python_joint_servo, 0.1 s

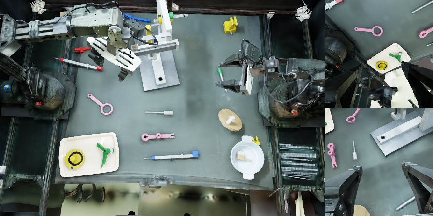R joints -10 -48 65 7 11 -1, 41 -179 192, 11 86 -49, 98 -18 -11, 64. L joints 5 -1 -8 -6 110 -57, 0 167 280, -10 21 -97, -52 -84 -13, 63. Camera -303 -5 972, 27 2 -96, 4 -100 -1
right.servo_j([-0.174, -0.840, 1.139, 0.128, 0.197, -0.021])
right.gripper.move(0.064)
left.servo_j([0.082, -0.015, -0.147, -0.101, 1.924, -0.994])
left.gripper.move(0.063)

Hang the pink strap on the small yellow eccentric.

left.servo_j([0.023, 0.015, -0.083, -0.094, 1.899, -0.851])
